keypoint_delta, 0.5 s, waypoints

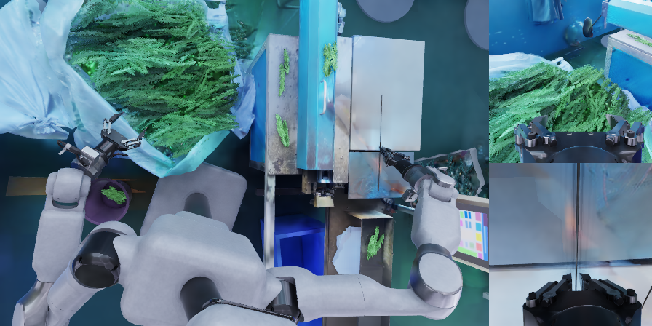R 747 957 4, 0 87 50, -100 -1 1, 11. L -213 949 96, 45 60 66, 81 3 -58, 88. Camera 1717, 18 98 -5, 98 -18 0

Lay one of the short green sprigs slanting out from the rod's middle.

R501490500506499501497499501
